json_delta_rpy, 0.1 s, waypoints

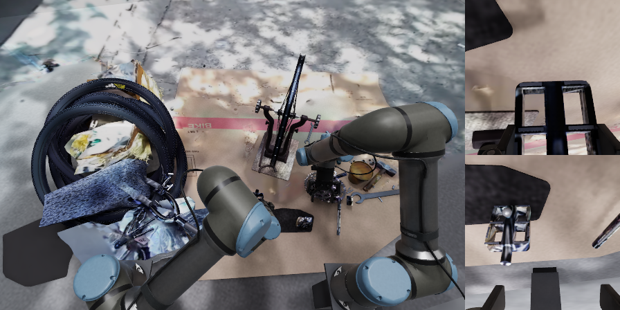R 381 -398 181, -69 1 -73, -3 -100 1, 87. L 393 -82 164, 66 13 -74, 1 98 18, 75. Camera -101 22 1313, 55 0 -84, 1 -100 0

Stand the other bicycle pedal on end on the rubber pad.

{"right": {"position": {"x": -0.8, "y": 0.2, "z": -0.8}, "rotation": {"roll": 0.0, "pitch": 0.0, "yaw": 0.1}}, "left": {"position": {"x": -23.8, "y": -58.3, "z": -29.7}, "rotation": {"roll": -6.5, "pitch": -12.6, "yaw": 1.7}, "grip": 0.40}}
